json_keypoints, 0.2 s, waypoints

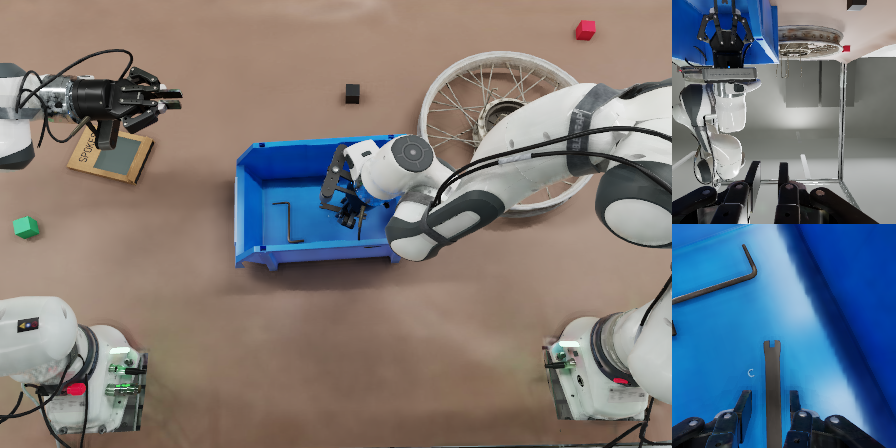R 325 -11 26, 9 32 -94, 95 -31 -2, 33. L 446 308 298, 1 -100 -1, 100 1 0, 16. Camera -81 4 1065, 33 1 -94, -1 -100 -1
{"right": {"points": [314.1, -49.7, 138.6, 299.8, -2.7, 26.0, 349.9, -18.9, 25.2]}, "left": {"points": [445.6, 427.6, 299.0, 464.4, 307.7, 298.3, 428.1, 307.5, 298.2]}}

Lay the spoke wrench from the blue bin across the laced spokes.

{"right": {"points": [314.4, -50.0, 130.2, 301.6, -3.4, 17.3, 351.8, -19.7, 17.1]}, "left": {"points": [445.7, 427.6, 299.0, 464.2, 307.7, 298.3, 428.7, 307.5, 298.2]}}
